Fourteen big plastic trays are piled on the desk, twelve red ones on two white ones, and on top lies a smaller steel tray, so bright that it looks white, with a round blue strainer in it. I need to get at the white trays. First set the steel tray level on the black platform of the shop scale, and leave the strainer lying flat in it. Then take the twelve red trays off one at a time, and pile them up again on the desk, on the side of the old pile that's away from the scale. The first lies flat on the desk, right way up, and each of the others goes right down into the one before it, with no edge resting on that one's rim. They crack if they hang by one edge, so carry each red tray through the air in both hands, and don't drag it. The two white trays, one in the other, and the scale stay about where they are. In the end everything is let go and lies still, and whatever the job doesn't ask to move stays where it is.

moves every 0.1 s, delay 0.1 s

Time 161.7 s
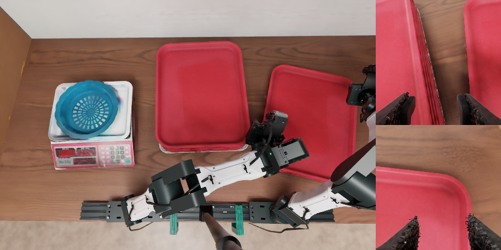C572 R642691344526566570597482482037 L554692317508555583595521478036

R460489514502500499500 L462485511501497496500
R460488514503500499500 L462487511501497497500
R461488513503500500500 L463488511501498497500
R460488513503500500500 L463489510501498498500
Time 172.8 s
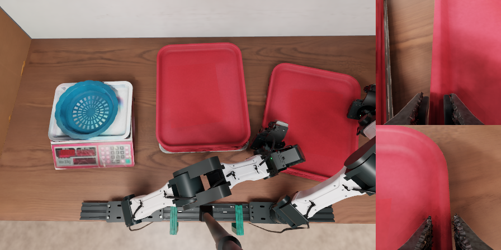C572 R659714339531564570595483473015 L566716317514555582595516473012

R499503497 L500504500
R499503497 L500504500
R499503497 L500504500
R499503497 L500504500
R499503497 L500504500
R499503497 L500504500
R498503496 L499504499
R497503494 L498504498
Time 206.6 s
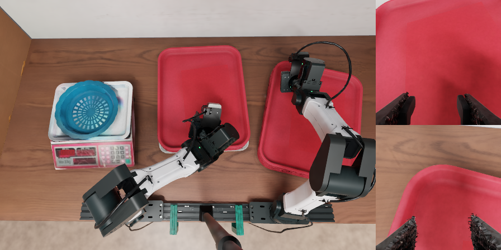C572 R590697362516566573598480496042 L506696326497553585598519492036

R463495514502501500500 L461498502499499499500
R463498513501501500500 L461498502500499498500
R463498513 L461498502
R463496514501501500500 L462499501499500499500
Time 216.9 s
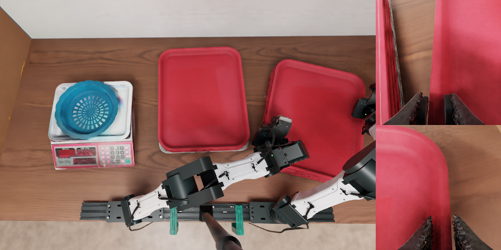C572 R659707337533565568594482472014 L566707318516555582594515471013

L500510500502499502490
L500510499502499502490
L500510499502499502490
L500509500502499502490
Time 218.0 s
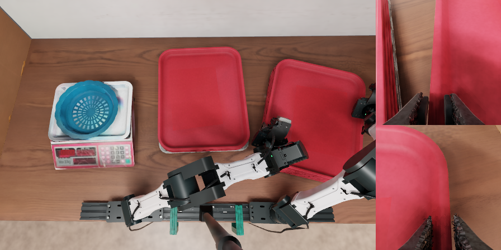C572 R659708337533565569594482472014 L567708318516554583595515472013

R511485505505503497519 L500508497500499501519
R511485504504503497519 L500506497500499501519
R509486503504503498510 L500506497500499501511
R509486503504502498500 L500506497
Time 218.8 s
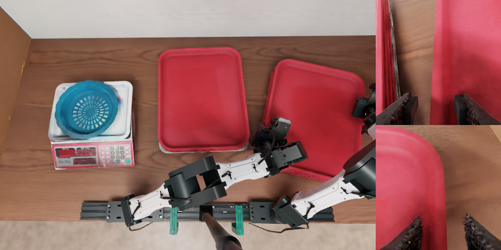C572 R660708338534563570594480472033 L566710318515554583595517472031

R500466501501500500500 L503469499500500499505
R498454500500499500500 L504452500501500498505
R495446503503499498506 L503446502502500495500
R493443507505498495506 L500442504503500492500
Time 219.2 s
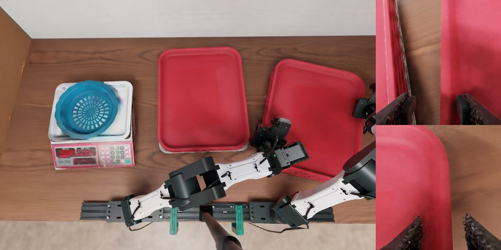C572 R659706336531569566595484472034 L564708318510557582593523472035

R481454511505497495500 L489447505503499492500
R470465515504496496500 L480453506503498493500
R461474517503496497500 L469465505502497495500
R456482514502497499500 L461478508502496497500
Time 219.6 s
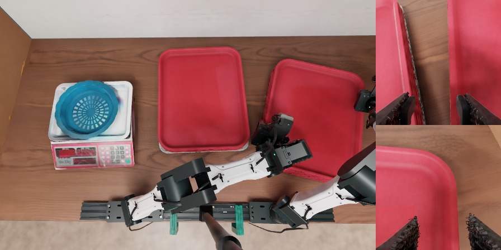C572 R653696340530566569595481476038 L562698317512555583594520473035

R457488511 L458484511502496497500
R458489510502500500500 L458484511501496497500
R459488511503500500500 L458482510501496497500
R460487510503500500500 L461481509502497496500
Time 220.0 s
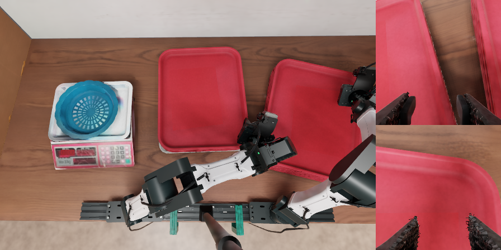C572 R637696346526566570596481482038 L547697319508555583595520477035

R460487510503500500500 L461482509502497496500
R459487510503500499500 L460485508501497498500
R460487510503500499500 L460487508500497498500
R460487510502500500500 L461487507500498497500
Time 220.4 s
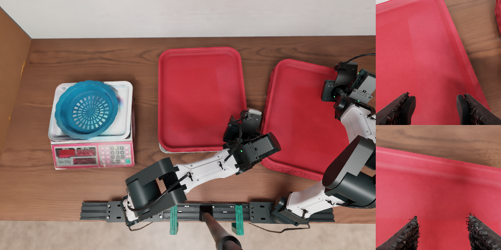C572 R624696351524566571597481486038 L536696321505554584596520481035

R461488510502500500500 L461487507501498497500
R462488509 L463488506500498497500
R461489509503501500500 L463490505
R461488509503501500500 L463491505500499497500
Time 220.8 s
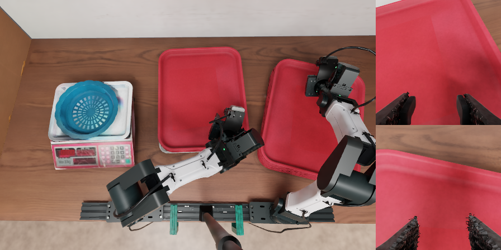C572 R611696356521567572597480490038 L524695323501553585597520486035

R462488509503501500500 L463492505500499497500
R462488509503501501500 L463492505500499498500
R462488511503501501500 L463493505499499498500
R464488512503501501500 L465493505499499498500
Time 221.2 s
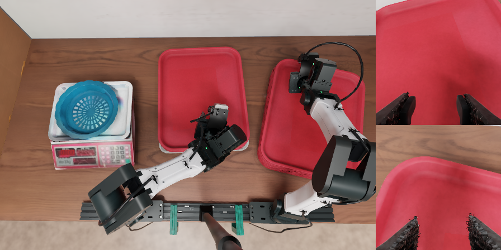C572 R597696360519567572598480493038 L511694325498553585598519490035

R464488514503501500500 L465493505500499497500
R464488516503501500500 L465494504
R464492516502501501500 L465495503500500498500
R464495516501500501505 L465495503499500499500
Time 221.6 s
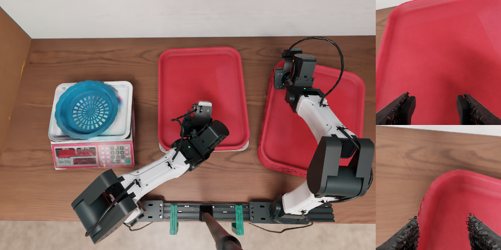C572 R583694364517565574598479496038 L499694327495553585598518494035

R464496516501500501505 L465496503499500499500
R464494517 L466496504
R463494516502501501500 L467496503500501498500
R463494517502501501500 L468497503500501498500
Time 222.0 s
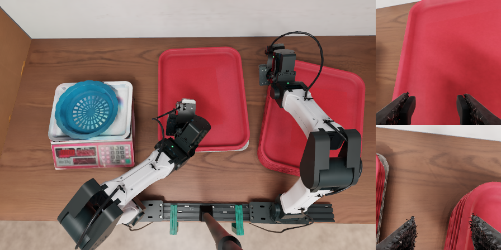C572 R570695369514566574598479500043 L486694329491554584598519499035

R462495517501500501500 L467497503500501498500
R462495517 L466497503500501498500
R462495516502500501500 L468497502
R469498514 L475501501500503499500
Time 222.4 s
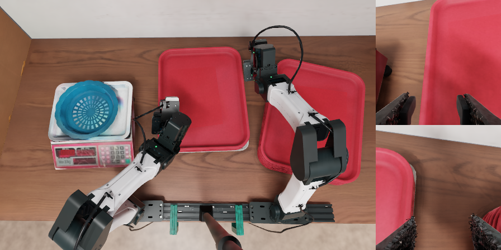C572 R557695374511566574598479504043 L473694330487554583598518503035

R476502512 L482505501500503499500
R486515508 L490519500500504499500
R491523506 L494528499500504498500
R496519504 L497527497498504500500
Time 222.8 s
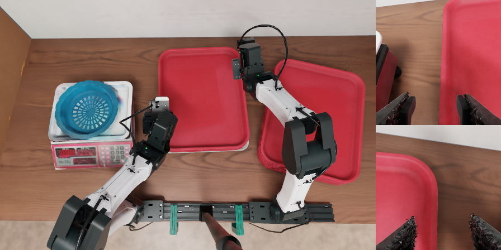C572 R549698378510564576598479504043 L467697332488551585599516504035

R499525498 L498528496497503500500
R500527496 L500522499499503499500
R500530495 L500524498498502499500
R500528495497501500500 L499523497498502500500
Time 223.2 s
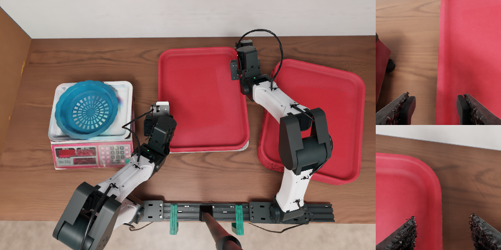C572 R548703379511563577598480503043 L467704331488552584599517503035

R499524495 L499518497
R499519496 L499514497
R499518496 L499512497
R499518495 L500510498
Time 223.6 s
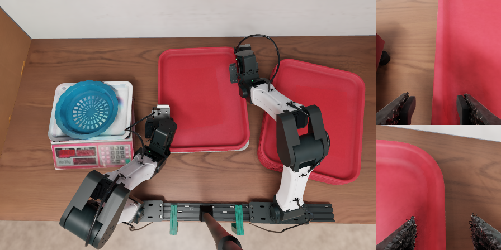C572 R548708379511563577598479503043 L466710331488553584598517503035

R499518495 L499511498
R499518495 L499511498
R499516495 L499509498
R499513495 L499505498
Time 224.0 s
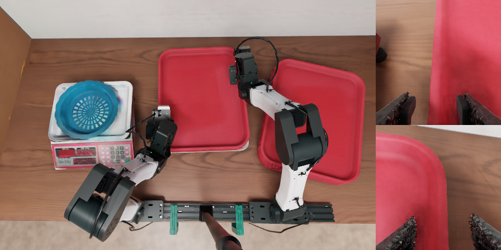C572 R549711379511563577598479503043 L466713331488553584598517503035

R499511495 L499502498
R499509496
R499509496
R499509496
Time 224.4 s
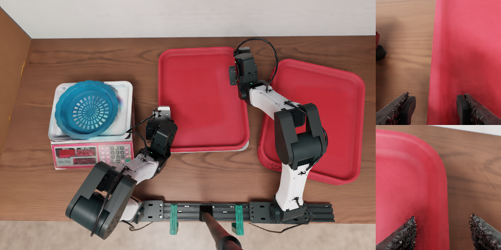C572 R549711378511564576598479503043 L466714331488553584598518503035

R499508496
R499505498
R500502499
hold
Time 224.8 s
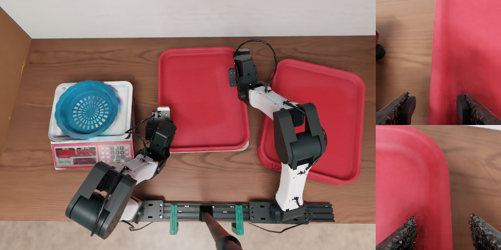C572 R548713378511564576598480502043 L466714331489554584598517502035

R500502499
hold
hold
hold
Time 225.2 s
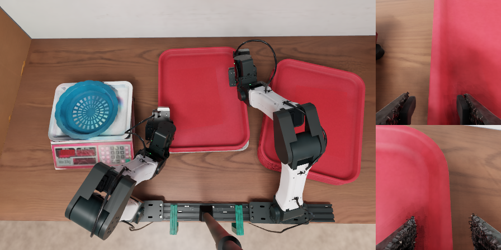C572 R548713378512564576598480502043 L466714330490554584599517501035

hold
hold
R500501499499500499478 L500499501500500500484
R500501499499499499478 L500499501500500500484
R500501500500500500470 L500499501500500500472
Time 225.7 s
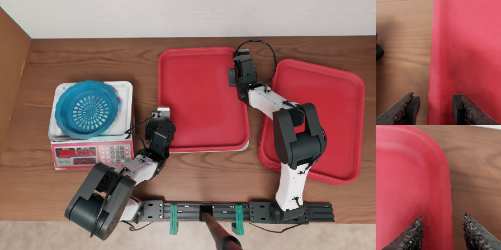C572 R548713377511564576598480502026 L466714330490554584599517501024

R501500500500500500479 L500499501500500500480
R501500500500499500485 L501499500500500500486
R501500500500499500486 L501499500500500500486
R501500500500499500486 L501499500500500500486
R500480507505500501490 L503484506504500499490
R499461513509500502490 L504469512508499497490
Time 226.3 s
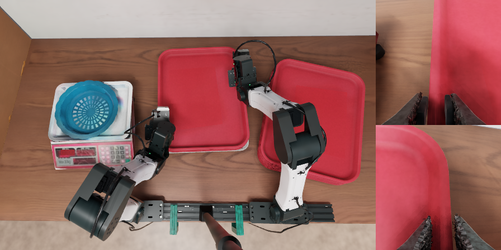C572 R548713377511564576598480502016 L466714330490554584599516501014

R500450510507501501490 L504455510507499498490
R502438507505501500490 L504444509505500499490
R504427506505501498490 L505435508505500499490
R504418507507501498490 L505432509505500499490
